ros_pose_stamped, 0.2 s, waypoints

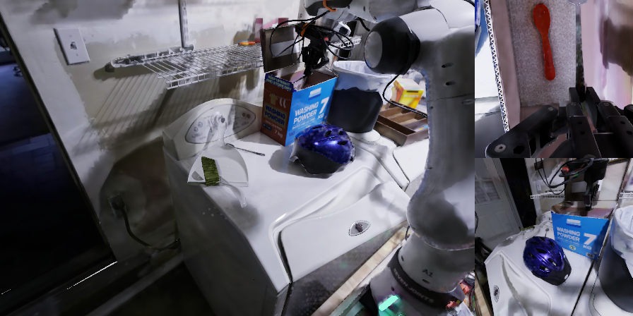R 676 -330 266, 20 5 -98, 98 -1 20, 13. Camera 4 521 561, 66 -48 -58, -58 -81 2
pose: {position: {x: 0.6762, y: -0.3296, z: 0.2661}, orientation: {x: 0.704, y: 0.703, z: 0.088, w: 0.056}}
gripper: {position: 0.0134}

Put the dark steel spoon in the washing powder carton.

pose: {position: {x: 0.6778, y: -0.3279, z: 0.2242}, orientation: {x: 0.712, y: 0.700, z: 0.049, w: 0.043}}
gripper: {position: 0.0004}
